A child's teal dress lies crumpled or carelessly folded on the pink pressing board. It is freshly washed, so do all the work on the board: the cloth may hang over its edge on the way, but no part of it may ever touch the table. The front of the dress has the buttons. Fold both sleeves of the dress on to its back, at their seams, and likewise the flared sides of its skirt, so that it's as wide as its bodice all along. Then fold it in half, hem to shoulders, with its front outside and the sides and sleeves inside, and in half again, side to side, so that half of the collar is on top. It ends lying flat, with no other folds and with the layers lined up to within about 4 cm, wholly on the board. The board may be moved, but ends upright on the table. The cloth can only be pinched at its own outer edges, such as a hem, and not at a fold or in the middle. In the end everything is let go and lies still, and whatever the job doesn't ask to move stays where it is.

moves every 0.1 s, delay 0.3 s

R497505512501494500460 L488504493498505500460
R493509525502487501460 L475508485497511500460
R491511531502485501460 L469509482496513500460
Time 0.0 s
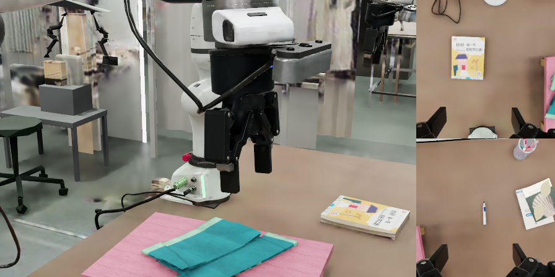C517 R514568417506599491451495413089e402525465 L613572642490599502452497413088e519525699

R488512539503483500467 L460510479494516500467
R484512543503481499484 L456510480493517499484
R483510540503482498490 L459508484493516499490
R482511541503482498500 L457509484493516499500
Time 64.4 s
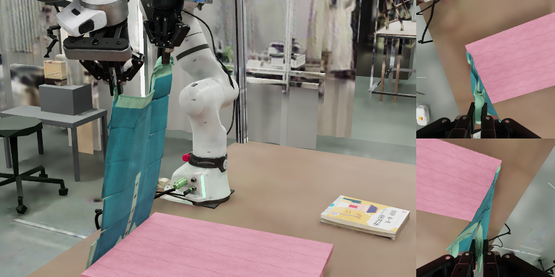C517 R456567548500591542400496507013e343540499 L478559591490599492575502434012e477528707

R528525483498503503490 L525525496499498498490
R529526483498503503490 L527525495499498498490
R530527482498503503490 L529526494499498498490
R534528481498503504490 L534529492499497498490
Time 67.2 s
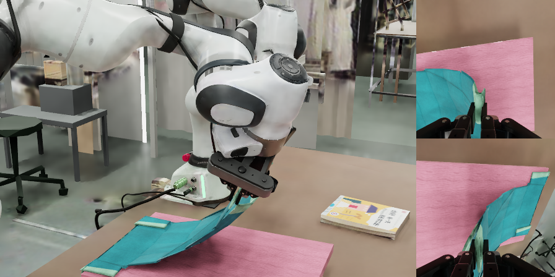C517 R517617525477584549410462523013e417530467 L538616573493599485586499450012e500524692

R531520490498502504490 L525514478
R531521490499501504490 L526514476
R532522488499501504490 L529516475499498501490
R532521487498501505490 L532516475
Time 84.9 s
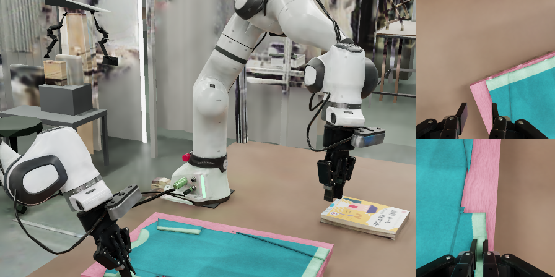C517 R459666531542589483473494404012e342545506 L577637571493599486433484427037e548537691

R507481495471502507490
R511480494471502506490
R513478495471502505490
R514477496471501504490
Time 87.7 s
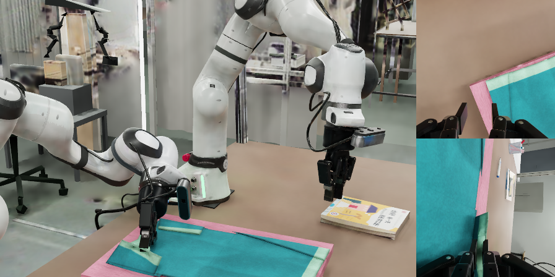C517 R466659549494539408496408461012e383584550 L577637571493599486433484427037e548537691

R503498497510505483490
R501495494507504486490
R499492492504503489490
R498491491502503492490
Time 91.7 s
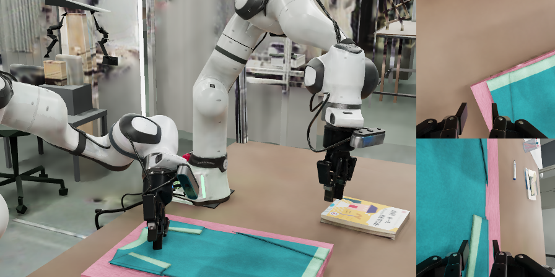C517 R472657554501558418481420443038e378578548 L577638571493599486430485430037e548538691

R522486479514491512500 L495500494499514499500
R522488478514489513500 L496500494499515499500
R516491482511490510500 L496500495499513499500
R519491480513489510500 L495501494499514499500
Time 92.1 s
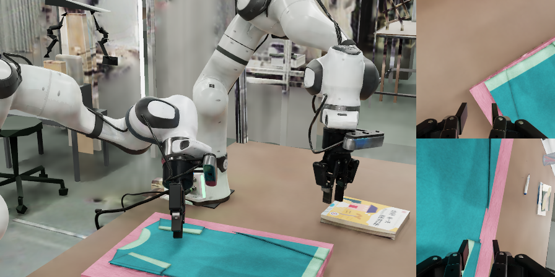C517 R485649550501568427498427432038e385570545 L577638570494599487420487442037e550539690

R523491478514488511500 L495501493499516499500
R517493482512490508500 L495501494499513499500
R520493480513489509500 L495501494499514499500
R523494479515487510500 L495502493498516498500
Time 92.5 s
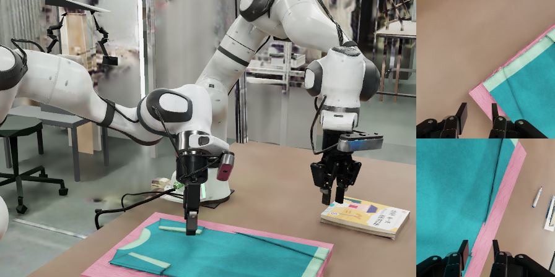C517 R494646545501576435514436425038e390563541 L576639569494599487413488453037e551540690

R517496483512489508500 L495501495499513499500
R520497482513488508500 L494502494499514499500
R523499482515486509500 L494503493499516499500
R515502488512489507500 L495501494499513499500
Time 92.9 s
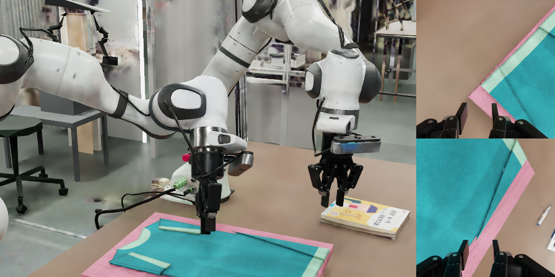C517 R503644540501583444530446421038e395557537 L576640568494599487407490465037e553542689

R518504487514488507500 L494503493499514499500e503504497
R522506487516485508500 L495504493499516499500
R515506493514488506500 L496503495499513499500
R519508491516488506500 L497505494499514498500
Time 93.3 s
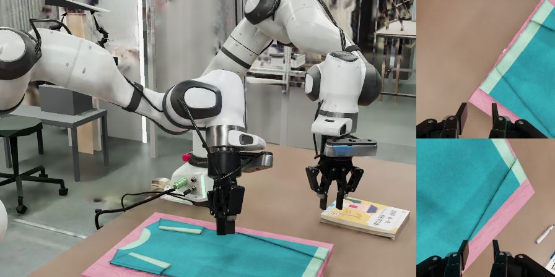C517 R513642534502588453544457421038e401553532 L575642566494599488403491478037e555543688

R522509491518486506500 L497506494499515498500
R516509496515488505500 L497505495499513498500
R519510493516487505500 L496507494499514498500
R523510494517485505500 L497508493499515498500
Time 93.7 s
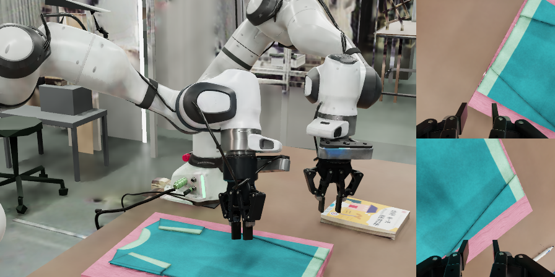C517 R521642528503592462558468425038e407550527 L574643565494599488401493491037e556544687

R518508499515488504500 L497506494499513499500
R523508496516487503500 L497507493499514499500
R528508496517485502500 L497508493499515498500
R523506500514488502500 L497507494499513499500
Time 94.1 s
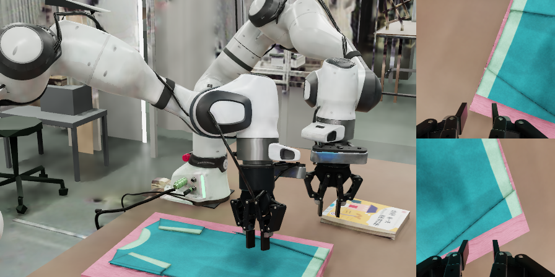C517 R529645522502596474571480432038e414548522 L573645564494599489400495504037e557546686

R525506498514488501500 L496507494499513499500
R525506500514488501500 L497507494499513499500
R525506501514487500500 L497507494499513498500
R519504503511492500500 L498505495499510499500
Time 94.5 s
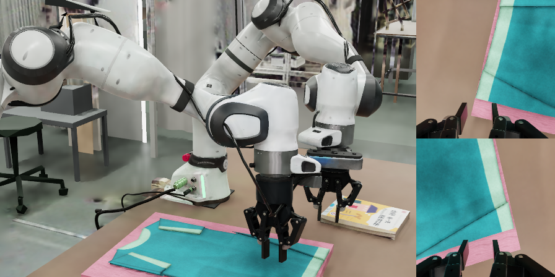C517 R537648517502599485580490442038e422548517 L573648563494599489402496517037e559548685

R517504503509493499500 L497504495499508499500
R516505506508494499500 L498502495499508499500
R515505507507494499500 L498502495499508499500
R515506506507495499500 L498501496499507499500
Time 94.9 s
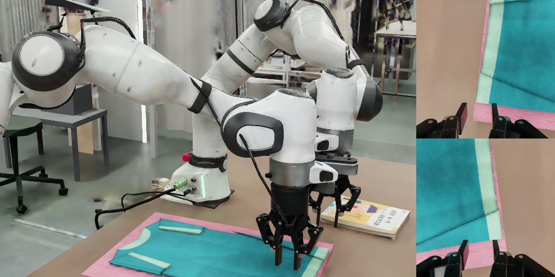C517 R544650514502600496587497451038e428549513 L572650562494599489404497527037e561550685

R515506505506496499500 L498501496499506499500
R515506505505496499500 L498501496500506499500
R515506505505497499500 L498501496500505499500
R514506506505497499500 L498501496499505499500
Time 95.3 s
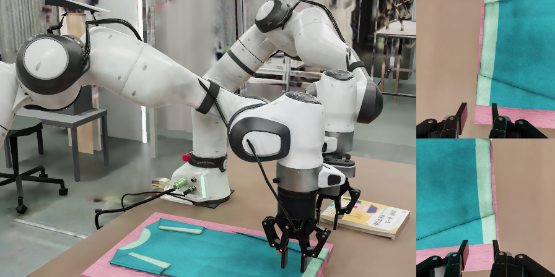C517 R547650513502600502590499457038e431550510 L572651562494599489405498533037e561551684

R513506506504498499500 L498501496499505499500
R510505507503499499500 L499500497499504500500
R508504509 L499499497499503500500
R506503510 L499499497
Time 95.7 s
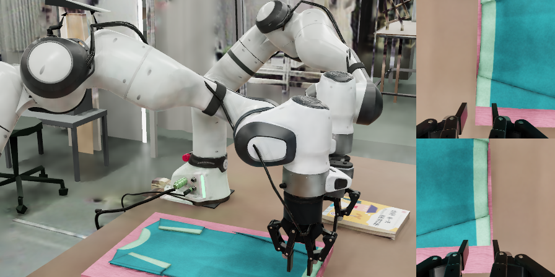C517 R549651512502600505592500461038e433551509 L572652561494599490407498536037e562552683

R505502510 L499498498
R505502510 L498498498
R505502509 L498499498
R505502507 L499499499
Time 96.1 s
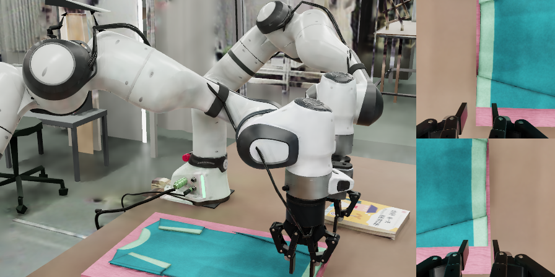C517 R550652511502600505593500462038e434551508 L572652561494599490407498538037e562552683

R504502504
R502501502
hold
hold
